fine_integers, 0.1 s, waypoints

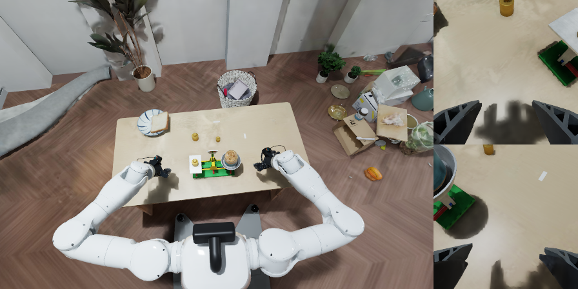R 455 -274 135, 43 31 -85, 59 -81 0, 78. L 442 257 138, 44 -29 -85, -55 -83 0, 56. Camera 1 -6 1289, 44 -2 -90, -5 -100 0
45501,-27359,13519,-27247,-8872,-7789,7784,44222,25695,13759,27531,-8290,7911,5573

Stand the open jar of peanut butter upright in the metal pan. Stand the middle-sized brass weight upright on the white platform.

done
